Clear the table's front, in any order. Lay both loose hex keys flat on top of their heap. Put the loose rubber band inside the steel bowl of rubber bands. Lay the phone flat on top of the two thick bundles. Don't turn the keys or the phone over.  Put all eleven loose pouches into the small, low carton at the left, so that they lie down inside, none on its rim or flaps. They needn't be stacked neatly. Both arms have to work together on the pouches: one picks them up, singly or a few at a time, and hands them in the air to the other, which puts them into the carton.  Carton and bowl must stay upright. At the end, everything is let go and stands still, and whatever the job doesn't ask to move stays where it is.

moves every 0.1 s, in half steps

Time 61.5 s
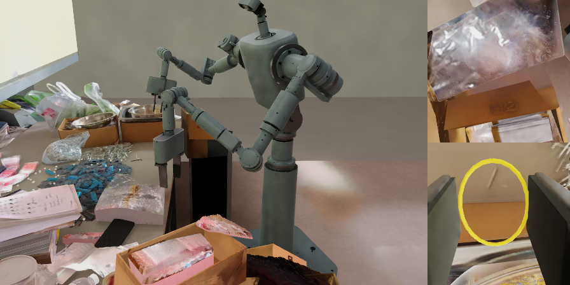C520 R418655797479598497403479485032e488620855 L458664587499600498541502591087e528628558 E494555

B520500501
B519501500
B519501500
B519501500
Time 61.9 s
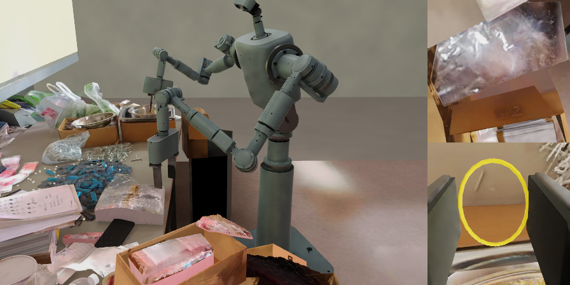C520 R414655795479598497403479485032e483620853 L454664586499600498541502591087e523628557 E494555

B520501500
B520501500
B520501500
B520501500
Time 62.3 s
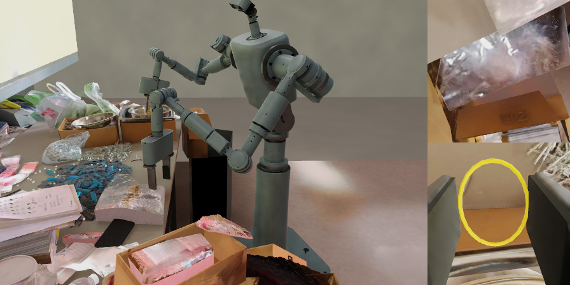C520 R409655793479598497403479485032e478620851 L449664584499600498541502591087e518628555 E494555

B519501500
B519500500
B519500500
B514500500
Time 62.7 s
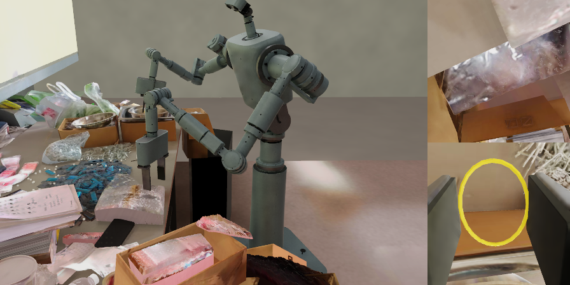C520 R404655792479598497403479485032e474620850 L444664582499600498541502591087e514628554 E494555

B510501500
B505501500
hold
hold
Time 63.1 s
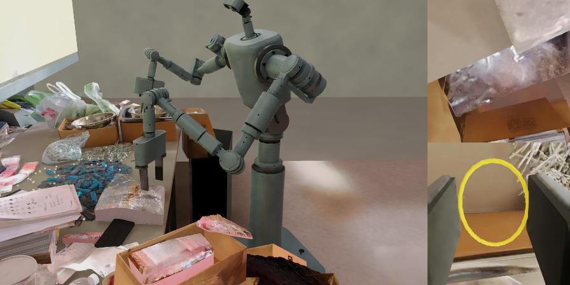C520 R403655791479598497403479485032e473619850 L443664582499600498541502591087e512629553 E494555

hold
R499500522 L490502498502488500500
R500500543 L481504493504474501500
R502500577 L470506489506454501500
R502500601 L460506486507442504500
